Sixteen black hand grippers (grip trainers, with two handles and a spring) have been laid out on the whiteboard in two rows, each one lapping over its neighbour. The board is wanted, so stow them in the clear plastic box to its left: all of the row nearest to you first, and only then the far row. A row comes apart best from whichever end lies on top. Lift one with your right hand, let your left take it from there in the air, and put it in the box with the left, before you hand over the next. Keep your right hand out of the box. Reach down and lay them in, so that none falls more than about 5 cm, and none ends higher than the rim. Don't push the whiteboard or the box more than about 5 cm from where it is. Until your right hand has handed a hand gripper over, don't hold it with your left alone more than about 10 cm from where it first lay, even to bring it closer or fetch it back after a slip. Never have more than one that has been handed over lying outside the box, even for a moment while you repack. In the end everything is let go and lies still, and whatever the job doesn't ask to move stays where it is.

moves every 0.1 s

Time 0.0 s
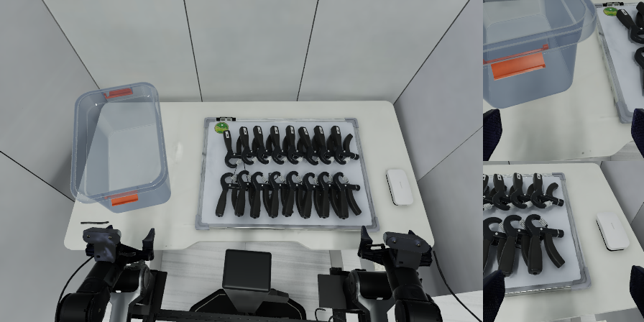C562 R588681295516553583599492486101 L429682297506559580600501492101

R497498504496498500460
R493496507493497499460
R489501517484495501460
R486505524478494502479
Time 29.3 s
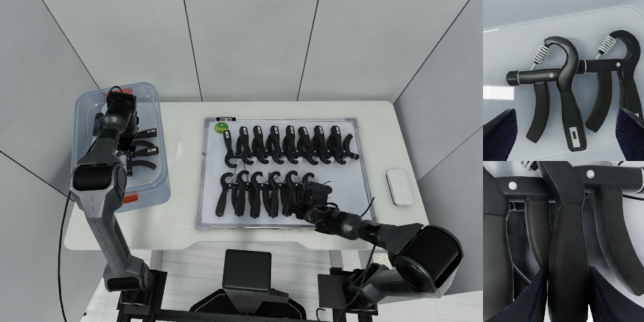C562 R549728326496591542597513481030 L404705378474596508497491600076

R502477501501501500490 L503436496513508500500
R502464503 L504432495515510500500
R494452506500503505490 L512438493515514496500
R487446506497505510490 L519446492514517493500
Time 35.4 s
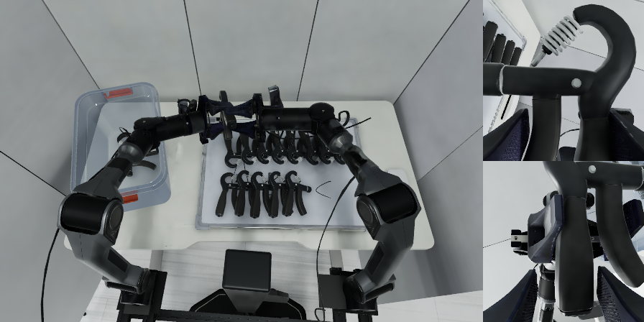C562 R491655362402516514512596473046 L490664373588523542509406533057

R521505494499500495500 L464492485495499508490
R528512487498501489500 L447494481489495516490
R533518481497502484500 L435496479485491522490
R537530474496503475500 L425499480482483528490
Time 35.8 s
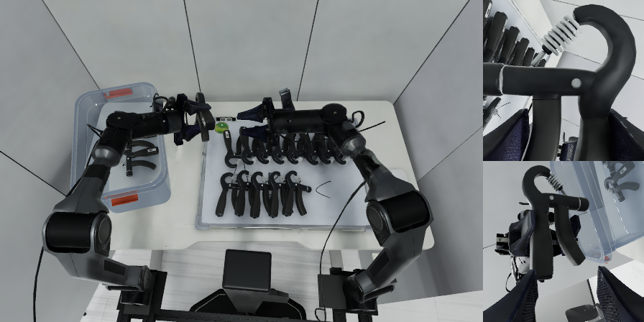C562 R498657359404525515520594472046 L475661369581538544521411540057

R539539470495505469500 L419503482480477531490
R541546468496507464500 L418510484478470531490
R543550470498509462500 L418516485477466530490
R545552471501510461500 L420523486478462529490
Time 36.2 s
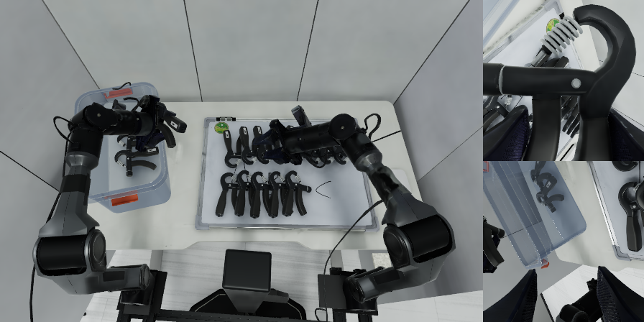C562 R513671346424563517555576465046 L447664364543576548534436569057

R546552471503510462500 L421527487479461529490
R548551472507508463500 L424530488482461528490
R548549473509506464500 L428531488484462528490
R547545475512503466500 L439539490485467525490
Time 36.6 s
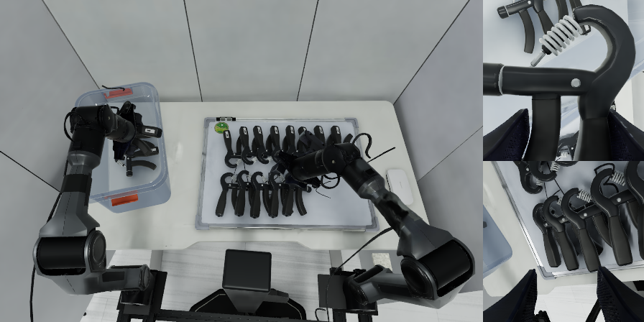C562 R527687334457587523579548463047 L423672360498591541517460590057

R545542476514501468500 L448549491484471521490
R538534482515498474500 L463564490482479514490
R532527486515496479500 L475574490480485508490
R521518492512495486500 L485582490479489503490
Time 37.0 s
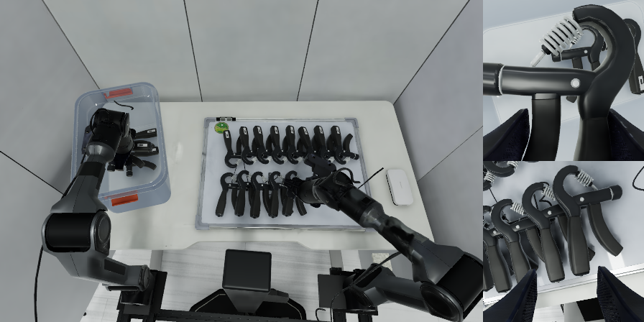C562 R540698326484593534592526470047 L412692356477596517501483599057

R514513495509496490500 L489585491480490501490
R507507499506497495500 L490581491483491500490
R503503500504498498500 L490576491485492500490
L492562493489493500490
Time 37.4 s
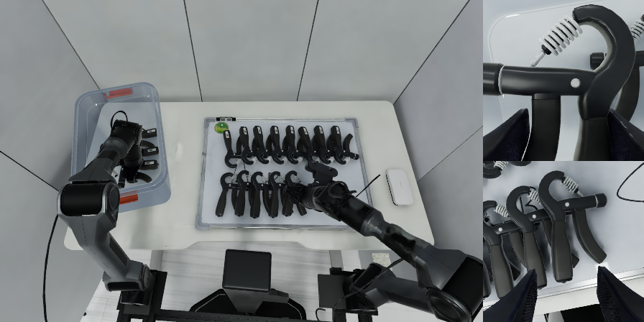C562 R542700325490592538594522473047 L410718353477597495492503600057

L493553494492495501490
L495538495495497501490
L496528496498498501490
L496519497
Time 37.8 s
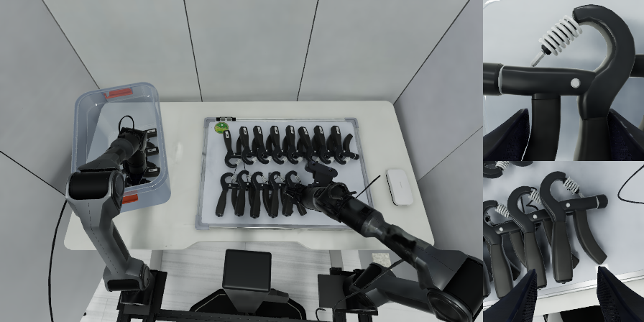C562 R542701325489591539594522475047 L410729353478597490489508599057

L496514497
L496510496
L496507496
L497506496
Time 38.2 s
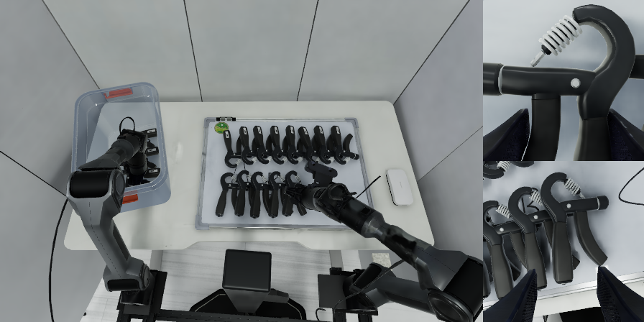C562 R542701326489591540594522475047 L410730353478597490488507599057

L497506496
L497506496
L497504496
L498502498
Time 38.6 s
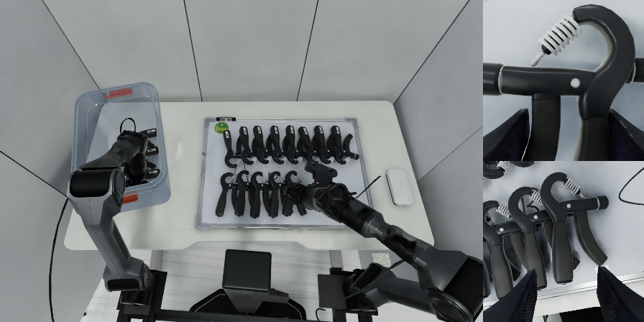C562 R542701326489591540594522475047 L409731353477597490488508599057

L499502498
L499501498
hold
hold
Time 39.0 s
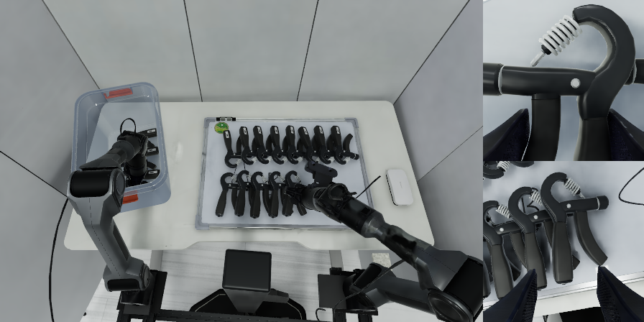C562 R542701326489591540594522475047 L409732353477597490488508599057

R498507501501500499496 L500500500500500500521
R497514502501500498500 L501498501500500500521
R493529505503499497500 L501497501500500500516
R489542507503499496500 L501497502
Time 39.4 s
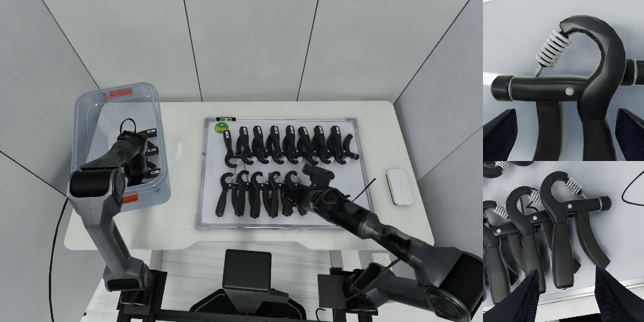C562 R541704326490590542595522476043 L409732352477597490488508599076

R486552507503498496500 L501494502
R485555507502497497500 L501490502
R488547508501497499500 L502480503502501500500
R491538508 L503470505503502500500
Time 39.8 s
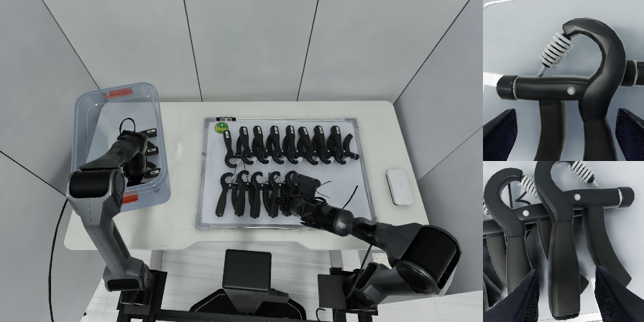C562 R537721329492589544596519479043 L408730352476597490488508599076

R495526507 L506454508506505499500
R498518505498499500500 L509444510508508499500
R501511503498500499460 L513435511512511499500
R503508502498501498460 L517430511514512499500
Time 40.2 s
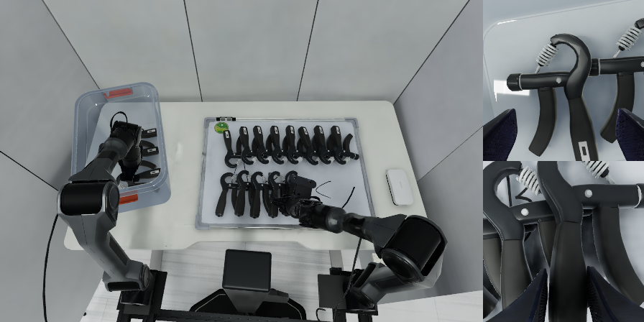C562 R536726330490589544596520481029 L409713355475597501495498600076

R502506501499501499472 L519426511516514499500
R502505501499500499472 L520424512516515499500
R502500501499500498472 L521425511516515499500
R503494501 L522427510516516498500
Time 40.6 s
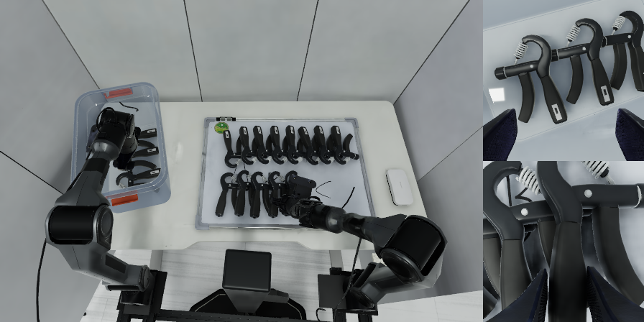C562 R536726330490589544596520481029 L414690359477595522509480598076

R503480501499502499490 L527434508516518494508
R502466503499503500490 L531439506515520490508
R494452508496506506490 L540448505513524485505
R487446510492507510490 L545453505513527481500
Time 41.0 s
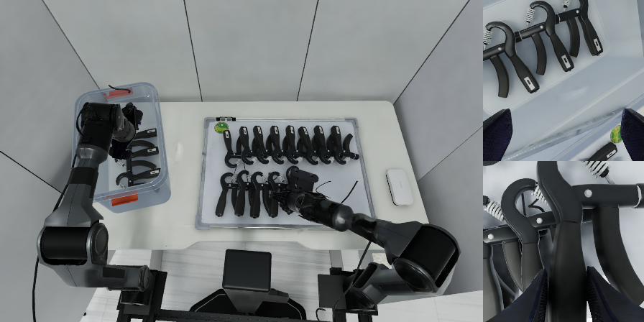C562 R535716331489590543595523477029 L423673361494592538525464590084

R472442518487508520490 L550458505514531478500
R460441523484508527490 L554460506516533476500
R449439529484503535490 L557463505518534475500
R443440532484499539490 L558465505520533474500
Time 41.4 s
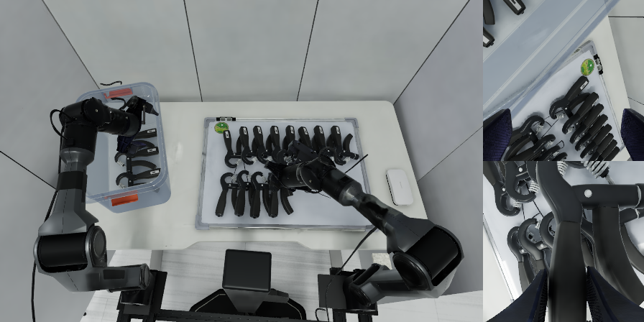C562 R525699339469589533584542465029 L435666363526585545539448576084

R440440534487494543490 L559472505521532472500
R439437535490491545490 L560478505521530471500
R439434536496488548490 L559483506522526469500
R441431537500486550490 L557488508521522467500
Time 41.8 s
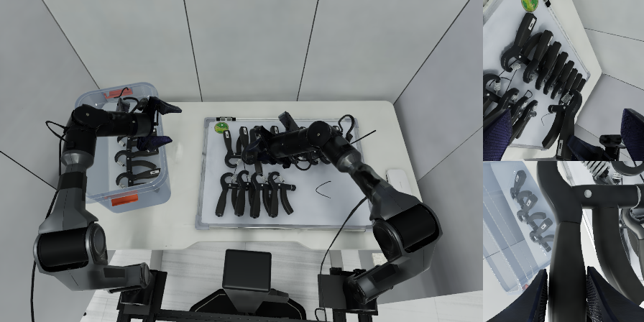C562 R503678353424563519554576463029 L456661363570558542537421549084

R449434535504488548490 L547490510519515470500
R457438533506490545490 L538490511518509473500
R470451524507493534490 L528490509514505480500
R480461517506495526490 L522490507512503486500
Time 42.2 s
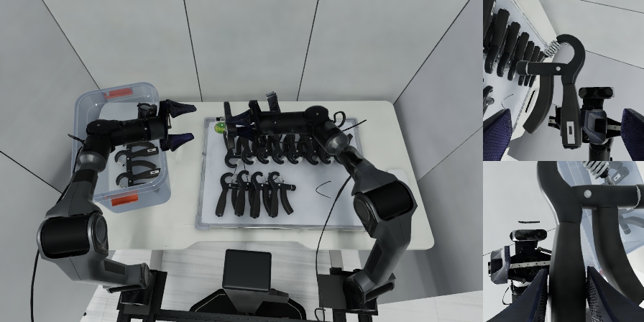C562 R490664364404525515519594470029 L467662365586531541517408535084

R490473509504497516490 L513491505508501492500
R496481503503498510490 L508491503506501495500
R499486500503498506490 L505492503504500497500
R499488499502498504490 L504492502503500498500
